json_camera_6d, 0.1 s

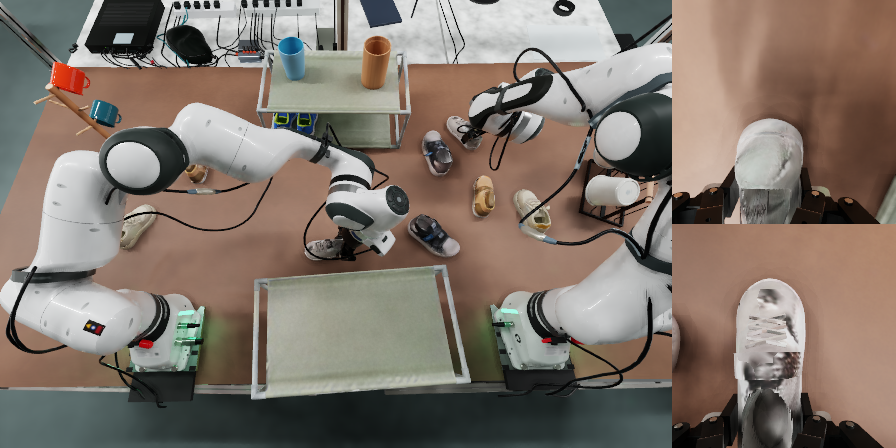R 491 -316 1079, -11 12 99, 87 -47 15, 50. L 9 72 938, -34 36 87, 8 93 -36, 49. Camera 932, -1 -35 -94
{"right": {"position": [0.491, -0.316, 1.079], "rotation": [-0.481, -0.875, 0.056, 0.871, -0.468, 0.150], "gripper": 0.050}, "left": {"position": [0.009, 0.072, 0.938], "rotation": [0.935, 0.054, 0.349, 0.079, 0.931, -0.356], "gripper": 0.049}}

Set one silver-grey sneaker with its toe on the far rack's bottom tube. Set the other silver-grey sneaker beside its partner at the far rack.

{"right": {"position": [0.491, -0.327, 1.037], "rotation": [-0.471, -0.879, 0.069, 0.876, -0.457, 0.155], "gripper": 0.011}, "left": {"position": [0.001, 0.054, 0.898], "rotation": [0.928, 0.061, 0.367, 0.075, 0.935, -0.345], "gripper": 0.009}}
